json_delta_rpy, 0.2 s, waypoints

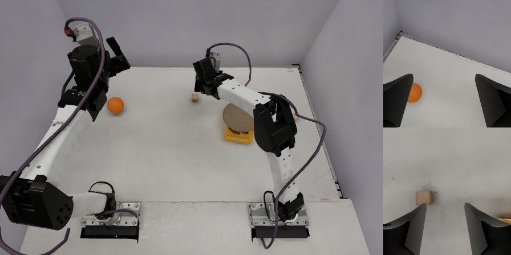R 515 -52 112, 75 -4 -66, -11 -99 -6, 56. L 435 293 352, 96 19 -19, 23 -95 22, 92. Camera -115 15 870, 49 0 -87, 0 -100 0

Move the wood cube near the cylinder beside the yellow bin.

{"right": {"position": {"x": 7.7, "y": 15.9, "z": -10.2}, "rotation": {"roll": -2.4, "pitch": 0.1, "yaw": -1.8}}, "left": {"position": {"x": 0.0, "y": 0.0, "z": 0.1}}}
